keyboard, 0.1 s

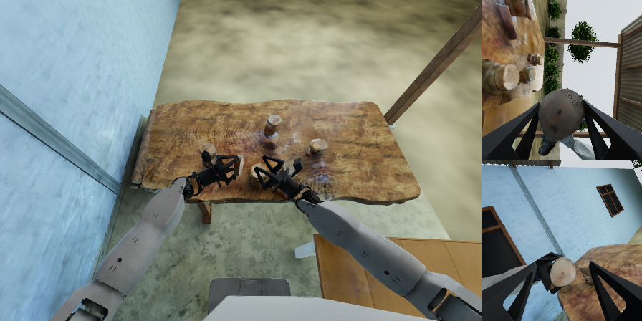R 75 592 352, -77 -33 55, 36 49 80, 89. L -16 630 374, 89 -4 45, -7 -100 6, 70. Head 0 58. Camera 849, 0 85 53, 100 0 0

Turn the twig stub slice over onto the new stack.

R> a1 f1 L> d1 r3 w1 l1 x40
